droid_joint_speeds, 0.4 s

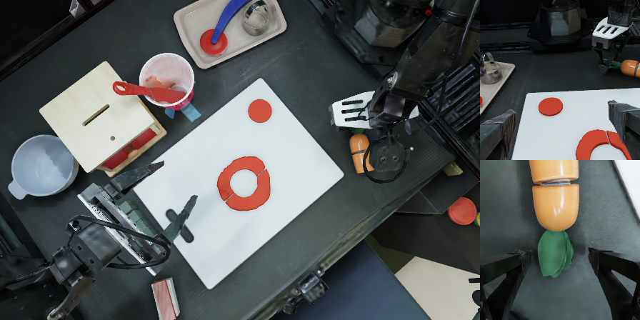R joints 34 -5 55 0 39 -22, -126 -287 20, 0 0 -100, 54 84 0, 57. L joints -16 -11 60 -32 -46 24, -27 65 201, 10 -98 -15, -99 -9 -5, 62. Camera -110 11 693, 10 -9 -99, -63 -78 0

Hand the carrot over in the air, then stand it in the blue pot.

[0.00, -0.01, 0.01, 0.00, 0.00, 0.00, 0.14, 0.00, 0.00, 0.00, 0.00, 0.00, 0.00, 0.00]
